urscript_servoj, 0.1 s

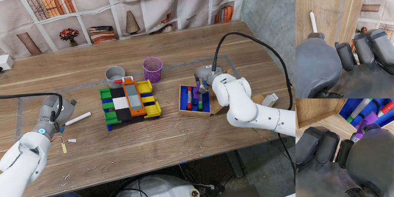R joints -30 -66 -52 -132 -46 -62 46, 530 -262 114, 5 -3 -100, -92 40 -6, 13, tips -31 -158 224, -28 -178 225, -10 -145 131, 11 -149 125, 27 -153 115. L joints 79 66 -8 -133 70 -4 -25, 510 259 182, 48 25 -84, 83 -45 34, 34, tips -29 144 235, -29 185 235, -4 146 139, 19 148 135, 33 153 123. Camera 48 86 875, 53 -15 -83, -27 -96 0
servoj([-0.5293, -1.1456, -0.9019, -2.3108, -0.8000, -1.0735, 0.8056]) # right
rq_move(221) # right
set_thumb([-0.031, -0.158, 0.224]) # right
set_index([-0.028, -0.178, 0.225]) # right
set_middle([-0.010, -0.145, 0.131]) # right
set_ring([0.011, -0.149, 0.125]) # right
set_little([0.027, -0.153, 0.115]) # right
servoj([1.3791, 1.1449, -0.1418, -2.3163, 1.2276, -0.0759, -0.4322]) # left
rq_move(163) # left
set_thumb([-0.029, 0.144, 0.235]) # left
set_index([-0.029, 0.185, 0.235]) # left
set_middle([-0.004, 0.146, 0.139]) # left
set_ring([0.019, 0.148, 0.135]) # left
set_little([0.033, 0.153, 0.123]) # left

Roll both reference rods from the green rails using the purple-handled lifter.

servoj([-0.4747, -1.1586, -0.9014, -2.3479, -0.8232, -1.0868, 0.8859]) # right
rq_move(255) # right
rq_move(161) # left
